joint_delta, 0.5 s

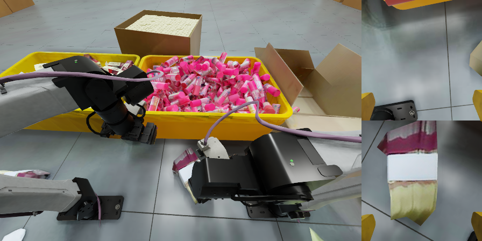R joints 92 71 59 -66 22 63, 53 -76 150, 36 21 -91, 46 -89 -2, 94. L joints -47 73 71 -80 -6 -37, 163 157 184, 17 -3 -99, -18 -98 0, 93. Camera -87 13 566, 64 -1 -77, -1 -100 0

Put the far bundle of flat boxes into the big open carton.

R541542485534537540501 L500500499500500500501
